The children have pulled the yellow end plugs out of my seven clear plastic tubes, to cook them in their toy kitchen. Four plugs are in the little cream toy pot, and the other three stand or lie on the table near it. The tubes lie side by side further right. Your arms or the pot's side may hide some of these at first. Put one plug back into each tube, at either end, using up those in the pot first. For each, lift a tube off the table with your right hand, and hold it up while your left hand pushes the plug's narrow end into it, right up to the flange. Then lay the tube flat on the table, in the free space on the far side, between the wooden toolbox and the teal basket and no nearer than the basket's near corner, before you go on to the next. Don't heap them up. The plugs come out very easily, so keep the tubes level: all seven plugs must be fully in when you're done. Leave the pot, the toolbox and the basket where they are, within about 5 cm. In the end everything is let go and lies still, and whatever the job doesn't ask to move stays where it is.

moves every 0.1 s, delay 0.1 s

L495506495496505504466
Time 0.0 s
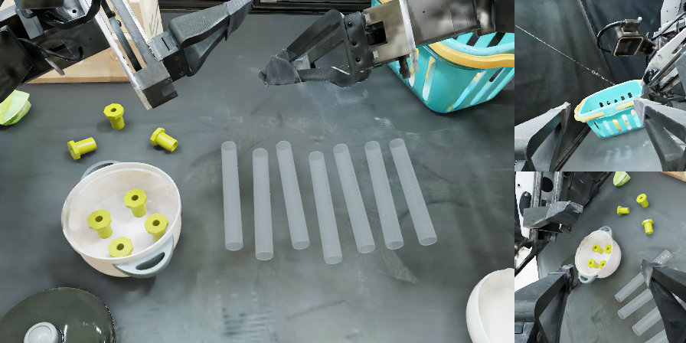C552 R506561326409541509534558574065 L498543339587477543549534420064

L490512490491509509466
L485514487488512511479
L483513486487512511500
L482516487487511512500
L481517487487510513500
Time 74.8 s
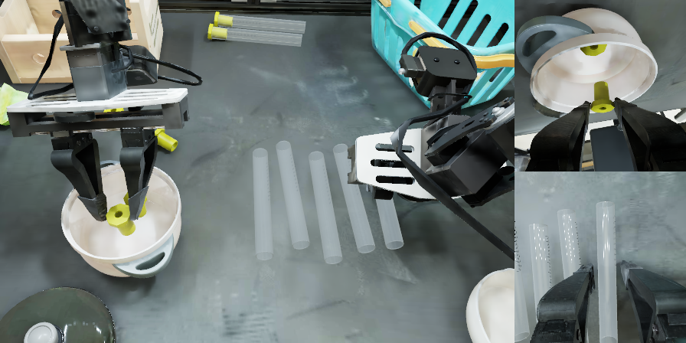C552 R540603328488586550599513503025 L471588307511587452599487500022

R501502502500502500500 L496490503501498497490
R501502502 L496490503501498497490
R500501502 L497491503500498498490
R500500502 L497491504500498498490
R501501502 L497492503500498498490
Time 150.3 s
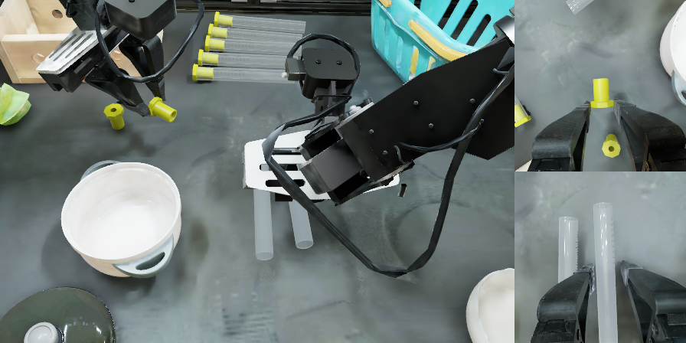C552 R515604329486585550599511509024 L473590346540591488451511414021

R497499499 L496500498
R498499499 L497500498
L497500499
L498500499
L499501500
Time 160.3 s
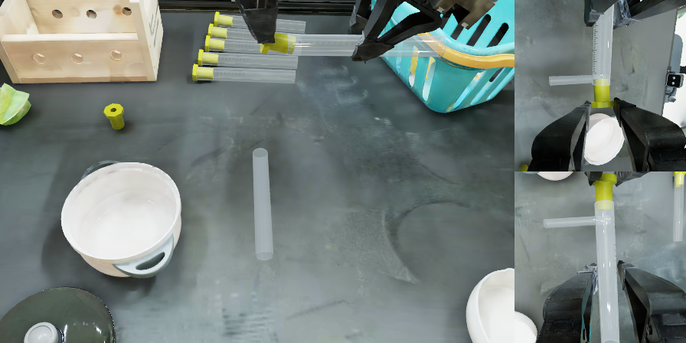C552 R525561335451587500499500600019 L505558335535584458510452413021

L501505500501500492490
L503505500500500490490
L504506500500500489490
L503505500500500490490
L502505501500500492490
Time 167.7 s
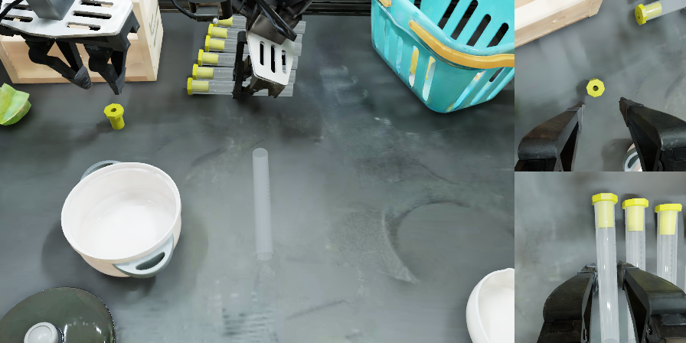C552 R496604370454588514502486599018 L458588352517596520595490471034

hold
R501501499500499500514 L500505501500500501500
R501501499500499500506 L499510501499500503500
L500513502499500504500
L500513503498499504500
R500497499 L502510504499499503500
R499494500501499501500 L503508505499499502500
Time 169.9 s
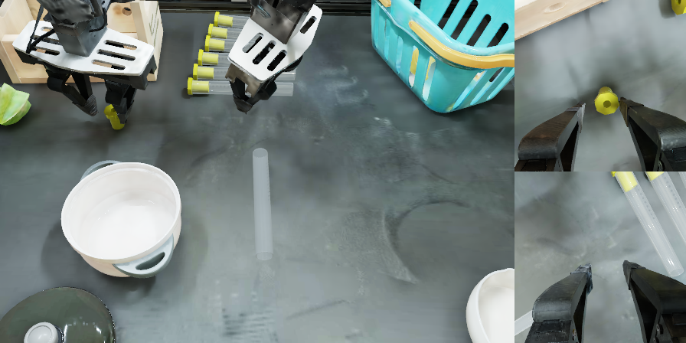C552 R501594351469594516555504584029 L456601353504599516596501473034

R497487481499519500500 L505496504
R497487481500519500500 L503497503
R497486481501519501500 L503498502
R497486481501519501500 L502498501
R497486481503519502500
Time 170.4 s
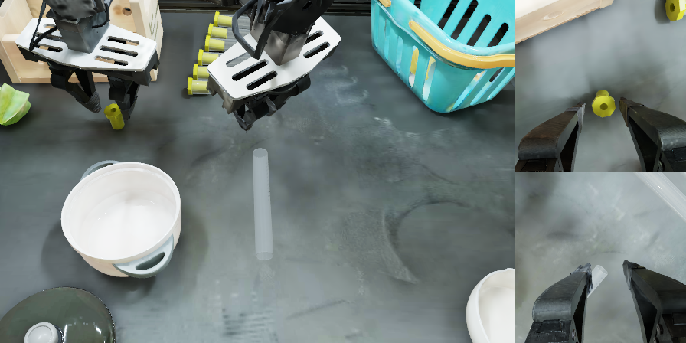C552 R503593342479595522579503561029 L457600354505599516596499474034

R497487481504520502500
R497488481505520503500
R497490481505519504500
R498492482506519504500
R498494482507518505500
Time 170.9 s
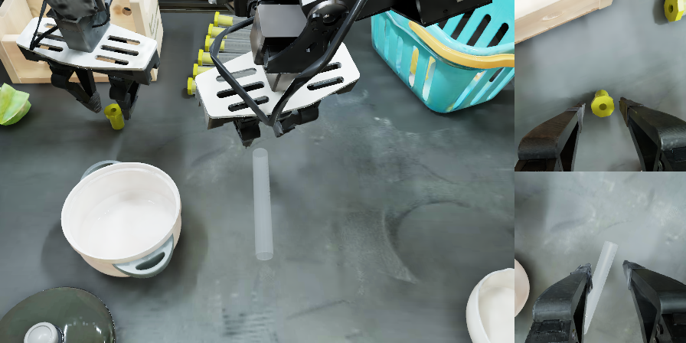C552 R504590334485593533595503532029 L457600354505599516596499474034

R498497482508518505500
R498498483508516505500
R497498488506511504500
R496501493505507502500
R496503496504505501500
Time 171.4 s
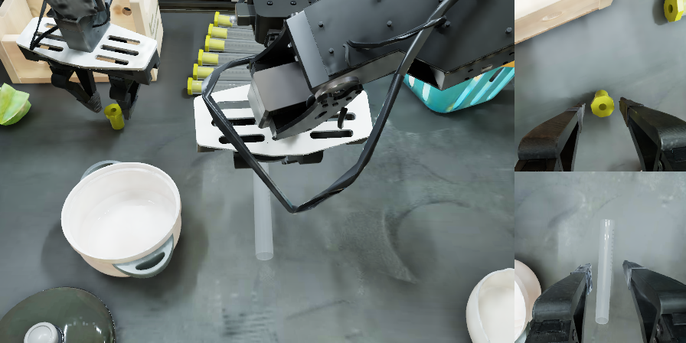C552 R506591326490589544599506511029 L457600354505599516596499474034

R496505498503504501500
R495504497503503501500
R495505497503503501500
R495504497503503501500
R496503497503502501500
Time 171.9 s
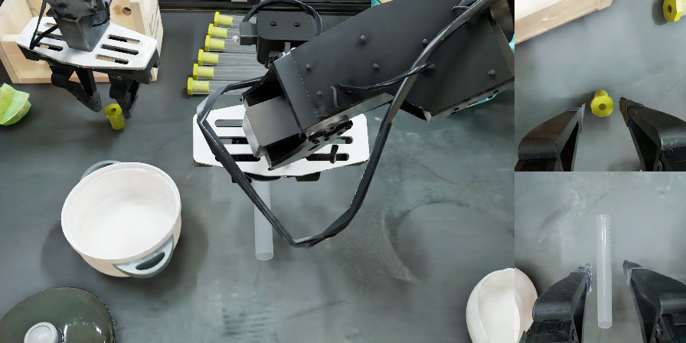C552 R506594325493588547600506504029 L458600354505599516596499474034

R495501498503501501500
R495499500
R495497500
R495496501
R495496500
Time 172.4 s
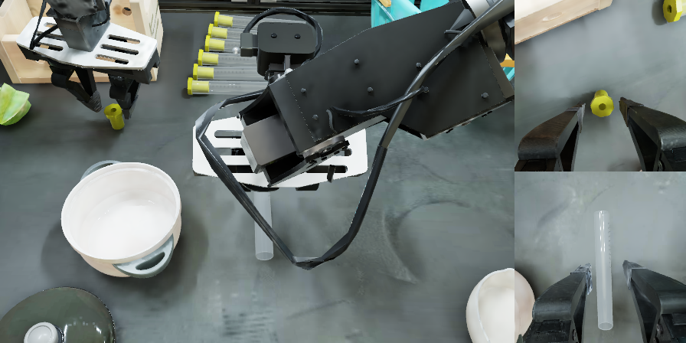C552 R506595325494587549600505503029 L458600354505599516596499474034

R495496500
R496498500
R497499500
hold
hold
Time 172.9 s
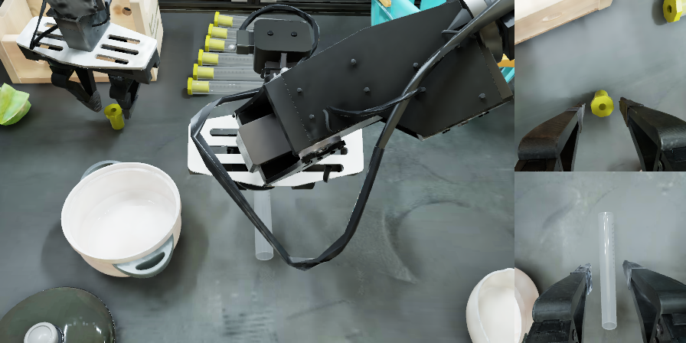C552 R505595325493586550600506504029 L458600354505599516596499474034

hold
hold
R500508501500501498500 L499500500500500501466
R500515502500501497500 L500500500500500501466
R500519501500501496500 L500500500500500501479
R501519501500501496500 L501500500500500500479
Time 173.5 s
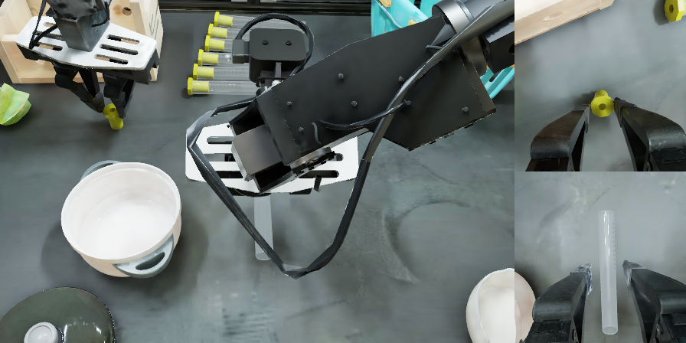C552 R505599325496586550600503503029 L457600354505599516596500474022

R501515500500501497500 L501491500501500497479
R501511501 L502482500502500494490
R501508500 L501479500503500493490
R500504501 L499487499502500496490
R499502501500500499500 L496491498501500498490
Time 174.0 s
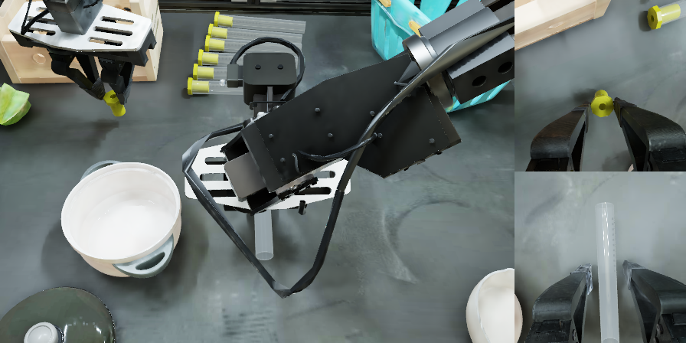C552 R505603325498586550600500503029 L459593354512597519596493473022

R500502501 L496492497501500498490
R500502501 L495492497501500498490
R500502501 L496493498501500498490
L496494498501500498490
R500501501 L496494498
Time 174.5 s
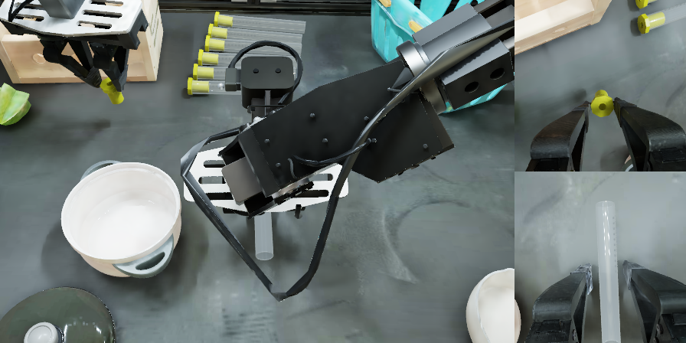C552 R505604325499586551600500502029 L459589355516596521596490473022

L497494497500500498490
R500501500 L496497497
L497500497
L496502498
L496503498
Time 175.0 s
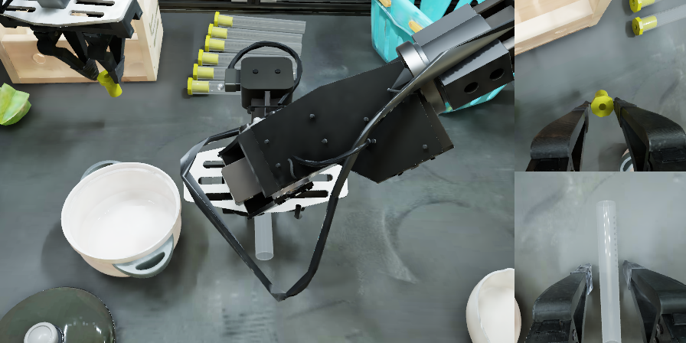C552 R505604325499586550600500503029 L459586354519596522596487474022

L496503498
L496504498
L497503498
L499501499
hold
hold
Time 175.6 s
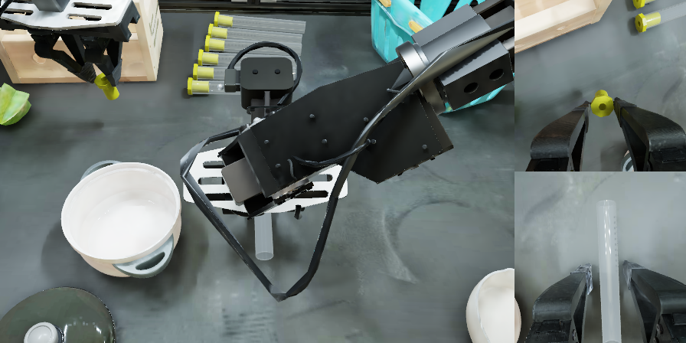C552 R505604325499586550600500503029 L458587354518596521596488473022

hold
R501501501500500499471 L504497498501501495490
R501501501500500499471 L509494496502502490490
R501500501500501500483 L512492495503503487490
R501500501500501500483 L513492494503503487490
R501485501499499502483 L513493493502503489490
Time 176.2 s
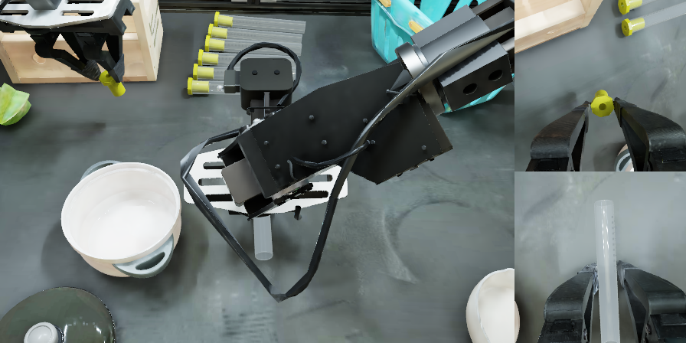C552 R505605325499586550600499503018 L461584353531592523593476471022

R501470502499497505490 L512494493501503490490
R501457502499496508490 L510494494501502491490
R502456503499490508490 L511493494502503489490
R505461505500483506490 L514492492502503488490
R507468506500479504490 L516491492502503487490
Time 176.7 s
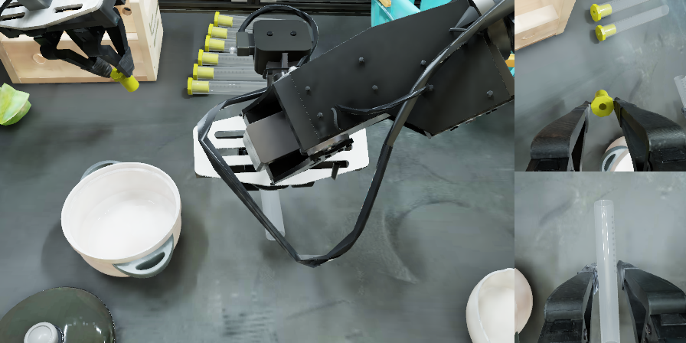C552 R507592326489587548599505515018 L466581351546585525587462467022

R508474506500478502490 L516491491502503487490
R508477506501478501490 L516491491502503486490
R508479506501478502490 L516490491502504486490
R508479506501478502490 L516490491501504487490
R508479506501478502490 L517489491501504487490
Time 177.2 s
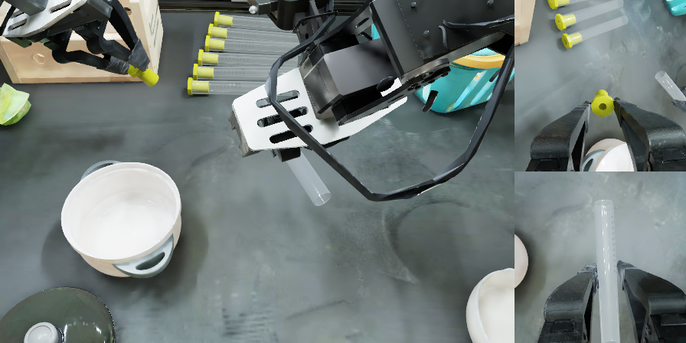C552 R511584328473587542588504548018 L472576348564573524576447462022

R509480506500479501490 L517489492501503486490
R509480505500479501490 L518489491502503486490
R509481505500479501490 L518489491502503486490
R509481504500479501490 L518489490502504487490
R509481504500479501490 L518490490501503487490
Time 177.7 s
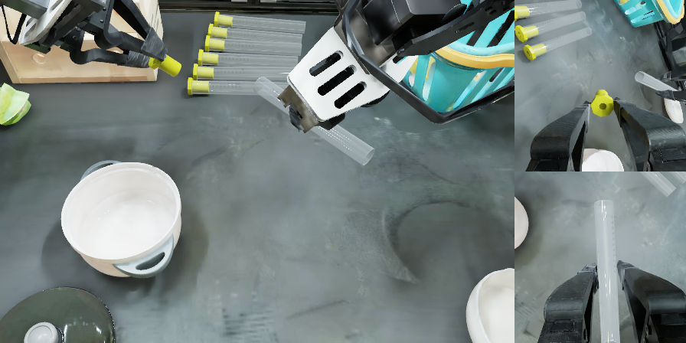C552 R515577331462587532566501575018 L479570345579557523561433458022

R509481504500479502490 L518491490501503487490
R508481504500480502490 L519491490501503487490
R508482504499480502490 L519491489501504487490
R508483504499480501490 L519491489501504487490
R508482504499480501490 L519490489501504487490
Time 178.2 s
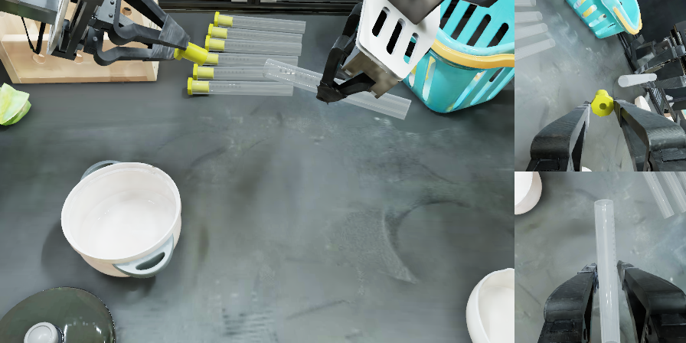C552 R520569333454587518536499593018 L486565342590539521544423454022

R508483503499480501490 L520491489500503488490
R509482503499480501490 L521491489500503488490
R508484503499482501490 L521491489500503488490
R506484502498485501490 L520489491501502489490
R503486502498488502490 L518490493501502490490
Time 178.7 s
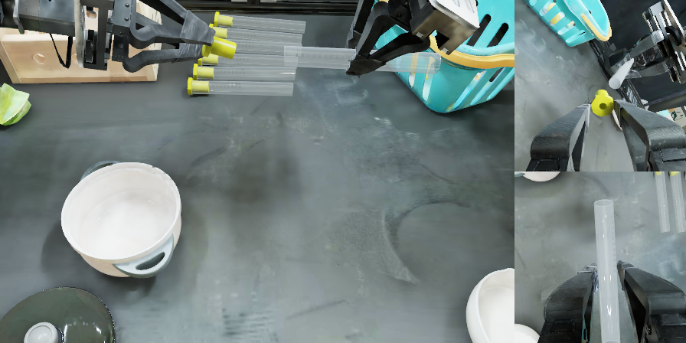C552 R525564335453588504505498600018 L493561338596523518529417452022

R499488501499493502490 L517492495501502493490
R496491500499498503490 L516494498501501496490
R494492499 L515495498500501497490
R494493499 L514495497
R495495500 L514496497501501497490
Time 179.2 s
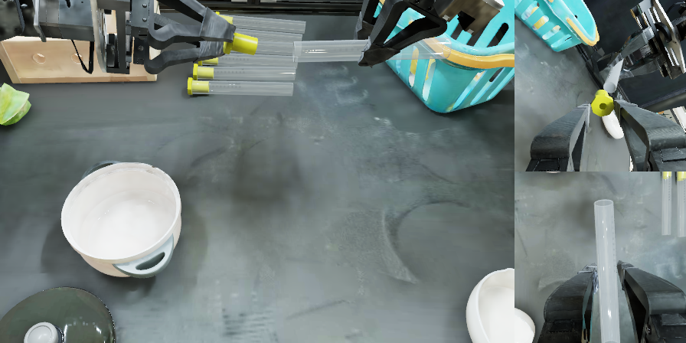C552 R526563335453588500499499600018 L498559337597517517524416452022

R495494500 L514496497
R495495500 L511497498
R496496500 L508497498
R498498500 L506497498
L505497498
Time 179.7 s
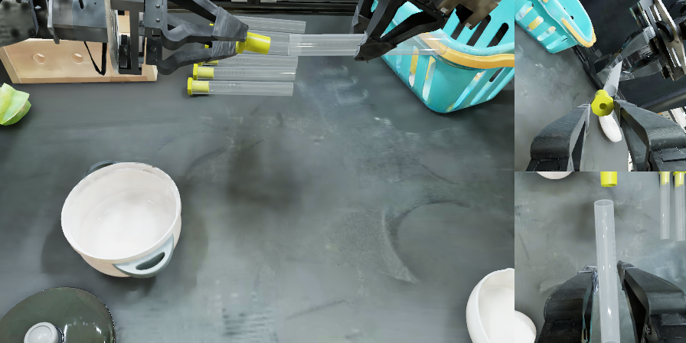C552 R525561335451587500499500600018 L500559337597516517522415452022

L505497498
L505497498
L504499499
L503499500
hold
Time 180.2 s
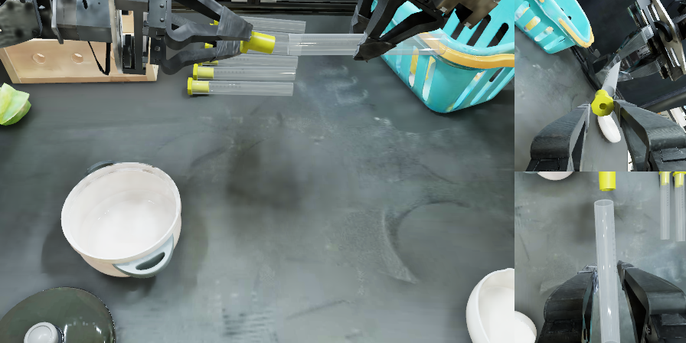C552 R525561335451587500499500600018 L501558336597515516521416451022

hold
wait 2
L502500497
L503499495500501500490
L503499494
L504500497
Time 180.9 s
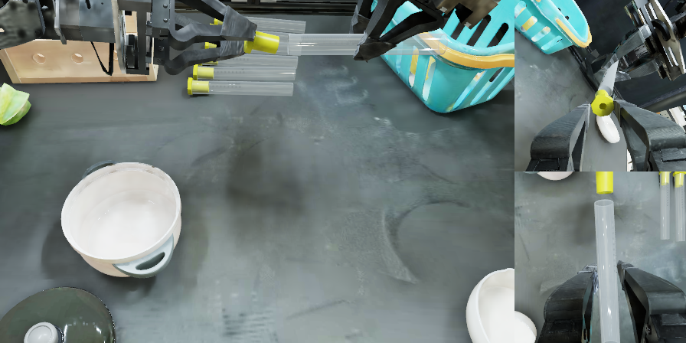C552 R525561335451587500499500600018 L502558335598515516521416450022

L505501499
L505500500
L505500500
L505500500
L504501499
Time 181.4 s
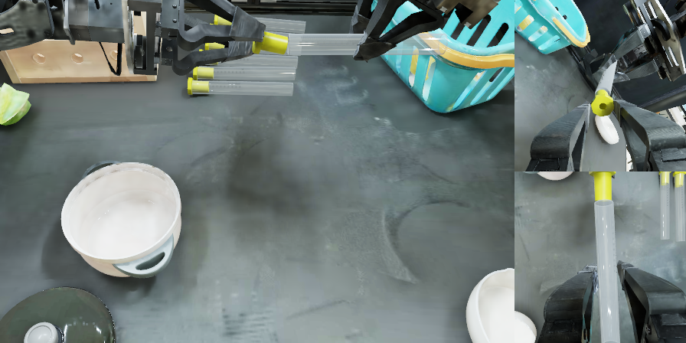C552 R525561335450587500499500600018 L504558335598515516520416450022

L503500499
hold
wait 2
L499499500500500499490
L498499500
L498498500
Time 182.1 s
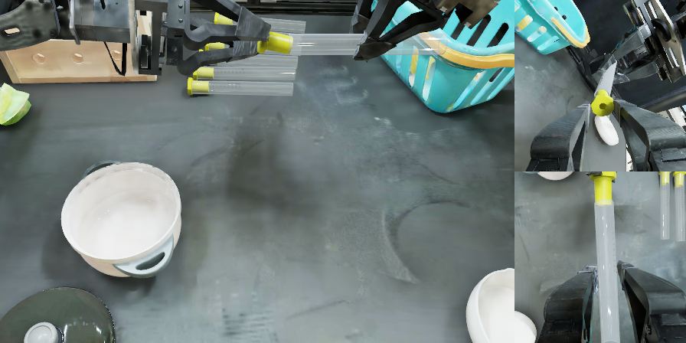C552 R525561335450587500499500600018 L505557335598514516520415450022

L498498500
L498498500
L498498500
L499498500
L499498500
L500498500
L501498499
L502499500
L504499500
L503498500
L503499500
L503499500
L502499500
L502498500
hold
L502499500
L502498500
hold
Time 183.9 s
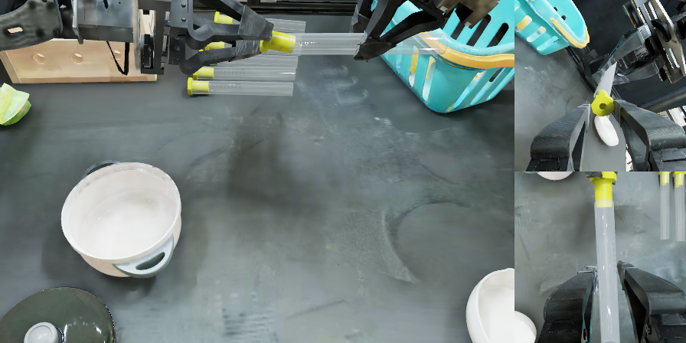C552 R525561335451587500499500600018 L506558335598514516520416451022

L501498500
L501498500
hold
L501499499500500498490
L501500499500499498490
L502501499500499494490
R499501498 L502503498501500490490
R498501498 L503503497501500487490
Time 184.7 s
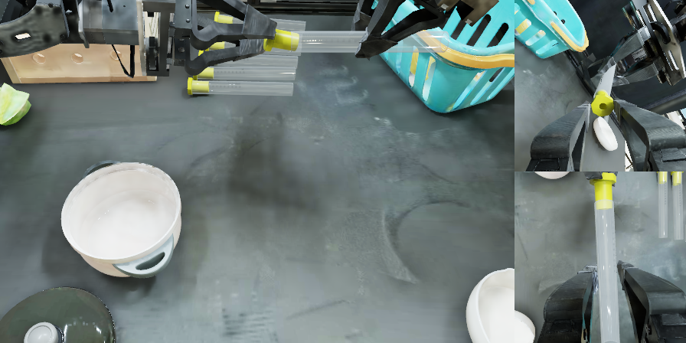C552 R526561336451587500499499600018 L507558336598508517516415451022

R497500497 L503504496500501486490
R497500496 L504505495500501488490
R498500496 L505505495500501490490
L505505498500500494490
L504505498499500496490
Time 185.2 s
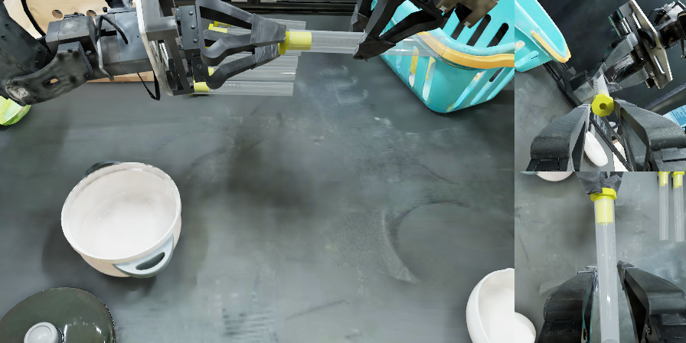C552 R525561335450587500499499600018 L510558336598490517499414449022

L504504499
L504502499
L502502499
R498498500 L501501499
R498498499 L501501498
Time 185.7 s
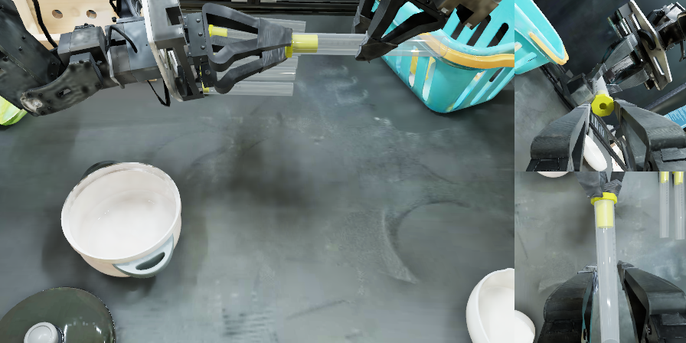C552 R526561336451587500499499600018 L511559336598488517498414450022

R498499499 L501500498
R498498499 L501500498
R498498499 L501501498
R498498499 L501501498
R498499499 L501501498
R498498499 L501500498
R498498499 L501500498
R498499499 L500501498
R498498499 L501500498
R498498499
R498498499 L501500498500501501525
R497499499 L500500498500500501525
R498498499 L500501498499500501520
L497503500
L497503501
L497502502
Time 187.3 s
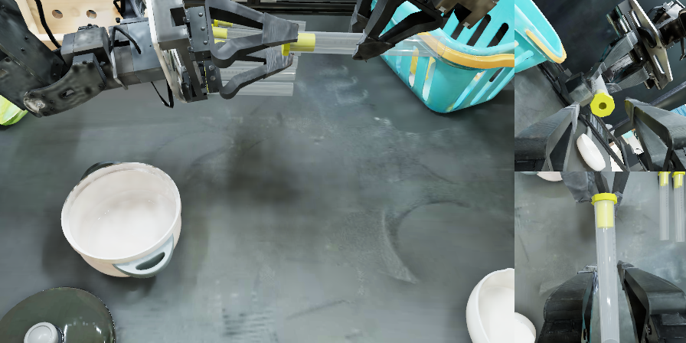C552 R525561335450587500499500600018 L512559335598488516498413450045

L497501502
L483500499
L468498496
L460496494
L460493489
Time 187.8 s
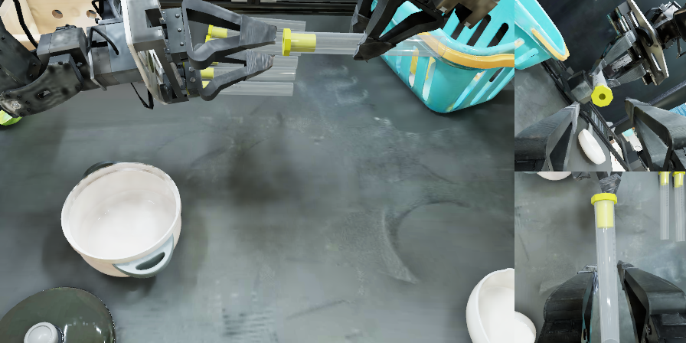C552 R525561335450587500499500600018 L504558334598489517499413450045

L461490484
L463489479
L475493485
R493510508501500500490 L476494485
R485520515502500500490 L471494485
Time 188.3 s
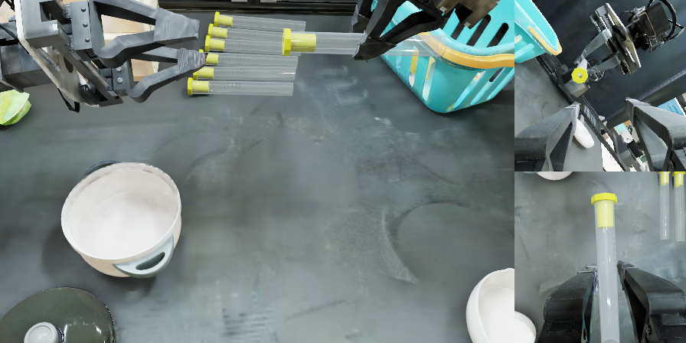C552 R524562335451587500499499600018 L490553328598487517497413451045

R480525520503500500490 L466492479
R486517517 L477497485
R486519518503501500490 L489502493
R482522521504501501490 L496506500
R480526524504501501490 L499506500
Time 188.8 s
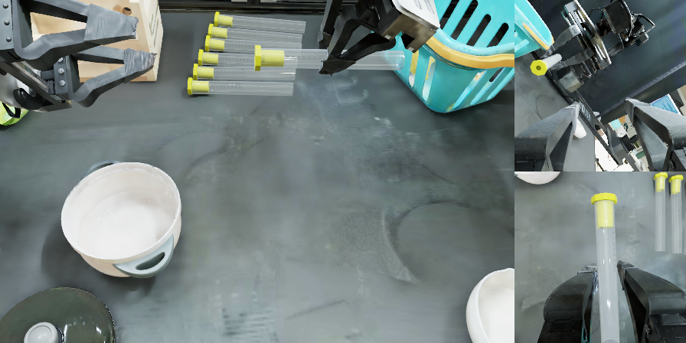C552 R517571342451587503499496600018 L481550323598487517497413452045

R480526526504501501490 L499506501
R479527527504501500490 L499506501
R479526525504501500490 L500506500
R480527525504501500490 L500504500
R480527526504501500490 L500503500
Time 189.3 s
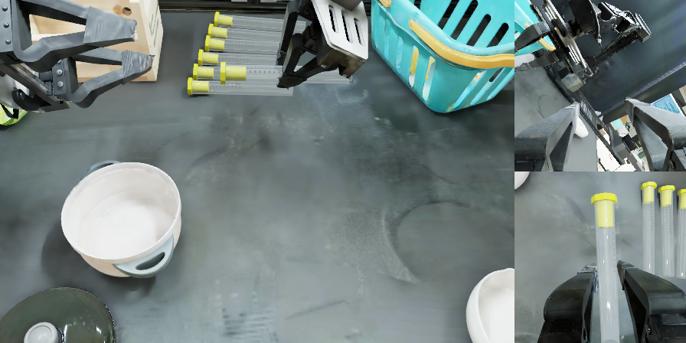C552 R507583351451587508499491600018 L481551323598488517498413451045

R483524523504501501490
R483524524504501501490
R483523522504501500490
R486519519503501500490
R490517515
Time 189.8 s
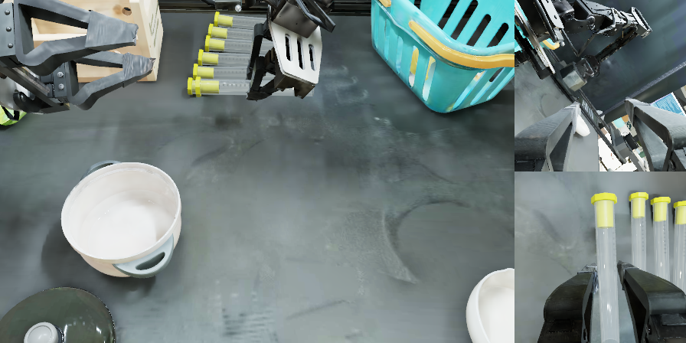C552 R500595358452587512499486599018 L481551323598489517498413450045

R493515512501500500490
R495514511501500499490
R496510509
R497508507
R498506506500500499490
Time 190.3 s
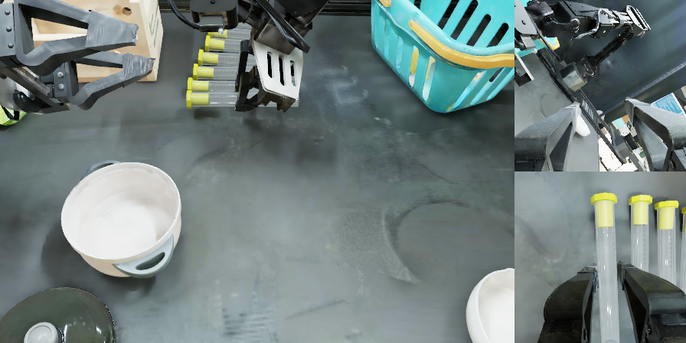C552 R497602360453587512499486599018 L481551323598489517498413451045

R498505505
R498505505
R498504504
R497503505
R498502503
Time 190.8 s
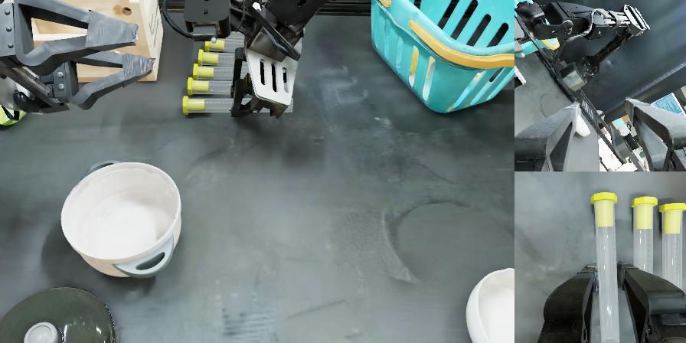C552 R495604361454588512499486599018 L481551323598489517498413451045

R500500503
R501499502
R502500503
R502500502
R503500502
R502500502
R502499502
R502501502
R502500502
R502501502
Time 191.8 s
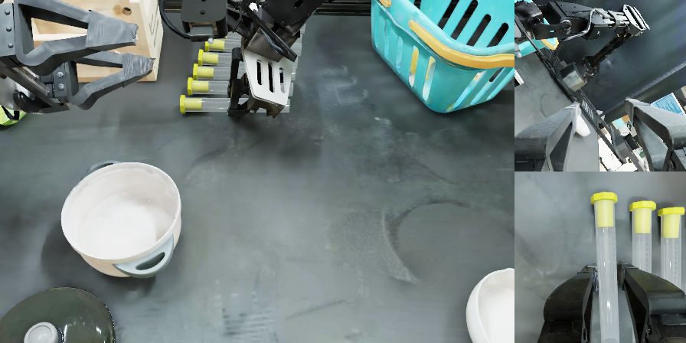C552 R495604362453588512499486599018 L481551323598489517498413451045

R502500501
R502500501
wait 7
R500499500500500500514
R500500500500500500507
R500500500500500500505
R499500498
R499500498
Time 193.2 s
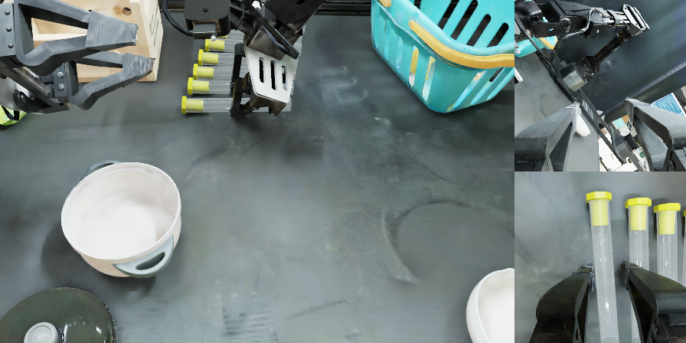C552 R495604362454588512500486599025 L481551323598489517498413451045

R499500498
R499501498
R499500498
R499501498
R498497498
R497494498
R496489499501500502500
R495484499501499503500
R497462496502499507500
R501442493503499509500
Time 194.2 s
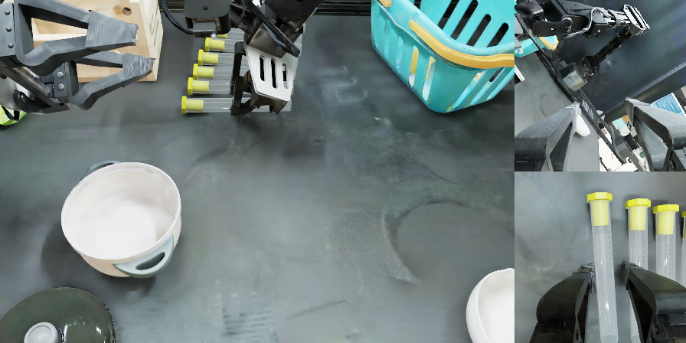C552 R495601362452587512499485599025 L481551323598489517498413451045

R514433492503499508500
R527436492502499504500
R521459495
R510480500
R503494503
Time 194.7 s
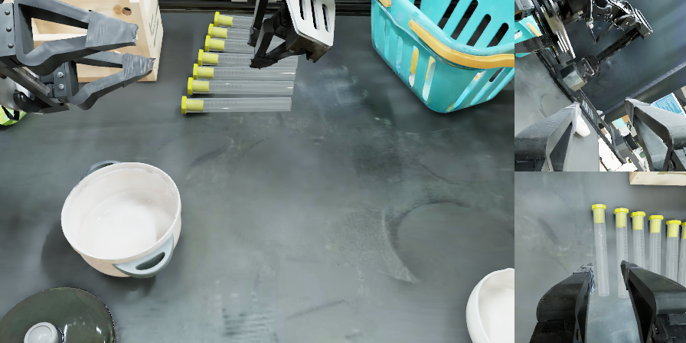C552 R502580358447584514498483598025 L481551323598489517498413451045

R501497503
R500497504
R499496504
R500497503
R499497502
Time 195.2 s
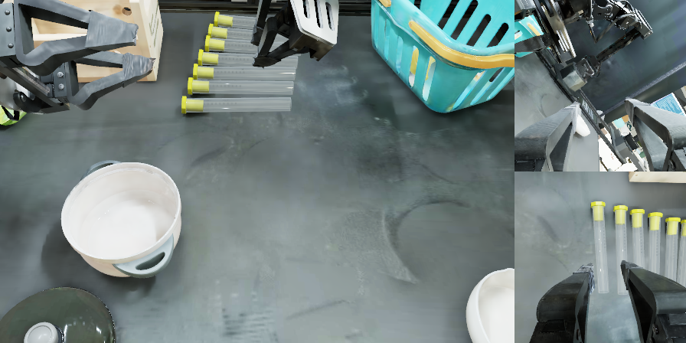C552 R502580359447584514498483598025 L481551323598489517498413451045

R499498501
R499498501
R499498501
R499498500
R499498501
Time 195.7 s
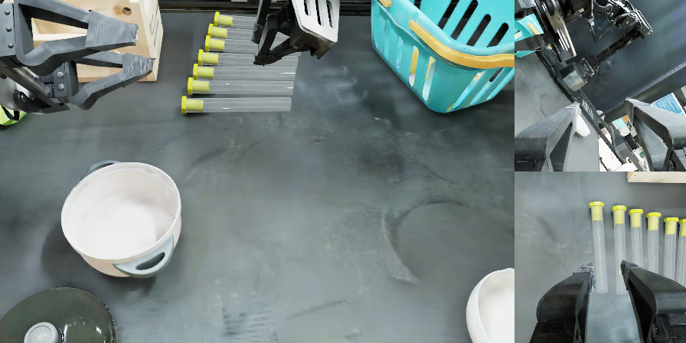C552 R503580359447584514498482598025 L481551323598489517498413451045

hold
hold
hold
hold
hold
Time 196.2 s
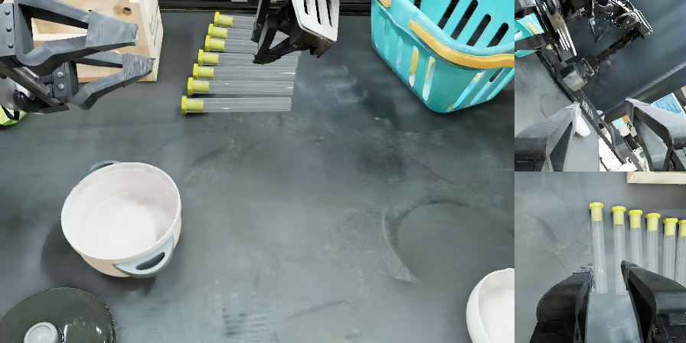C552 R502579359447583514498482598025 L481551323598489517498413451045

hold
hold
hold
hold
hold
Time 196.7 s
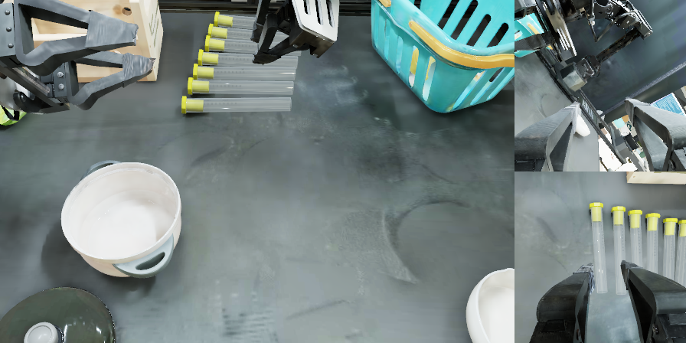C552 R502579359447583514498482598025 L481551323598489517498413451045

done
